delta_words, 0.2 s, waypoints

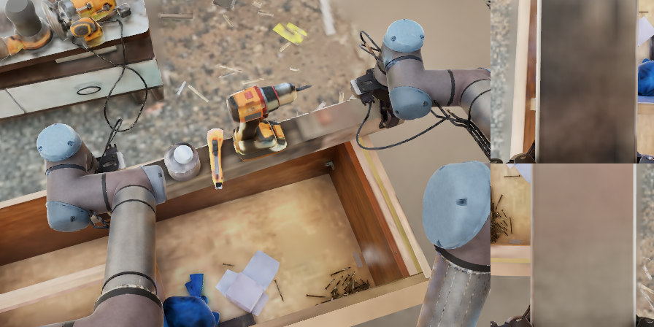R 334 1174 680, 4 100 0, -31 1 95, 78. L -338 1197 453, 4 100 0, 32 -1 -95, 78. Camera 1641, 0 91 42, 100 0 0

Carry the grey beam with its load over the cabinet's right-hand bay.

R right 5 down 9 near 5 cw 1 close 10 L down 13 away 13 cw 2 close 10
